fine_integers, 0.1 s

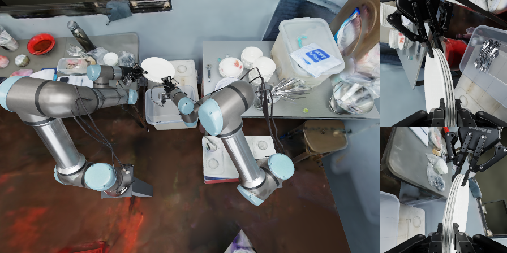R 562 134 108, 82 42 -40, 46 -7 88, 18. L 608 246 131, 42 -66 -62, -30 55 -78, 18. Camera -142 7 1076, 38 -1 -92, -6 -100 -1
56223,13427,10822,14637,17897,13970,1761,60848,24635,13062,-6738,25269,-12046,1772

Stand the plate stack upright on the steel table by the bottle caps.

57439,11911,12412,13741,18381,13672,5,61642,23941,14113,-7227,24403,-12651,0
